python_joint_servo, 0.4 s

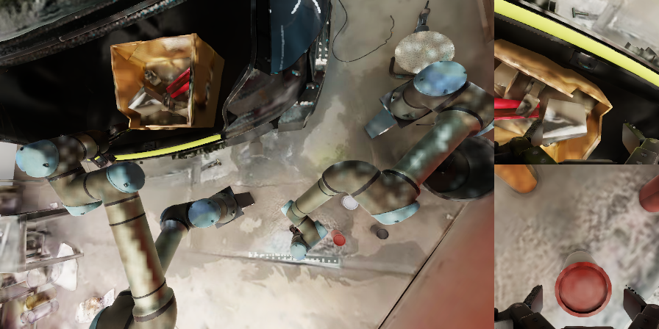R joints 195 -14 61 -137 -91 6, -332 239 161, 0 -1 -100, -98 -17 0, 87. L joints 73 -126 113 -105 -81 -15, 379 542 860, 47 2 -88, -2 100 2, 87. Camera -86 63 1444, 21 19 -96, -47 -84 -27
right.servo_j([3.409, -0.238, 1.059, -2.398, -1.582, 0.106])
right.gripper.move(0.087)
left.servo_j([1.278, -2.199, 1.972, -1.827, -1.422, -0.255])
left.gripper.move(0.087)

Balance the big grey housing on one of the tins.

right.servo_j([3.417, -0.262, 1.080, -2.396, -1.582, 0.087])
right.gripper.move(0.088)
left.gripper.move(0.088)
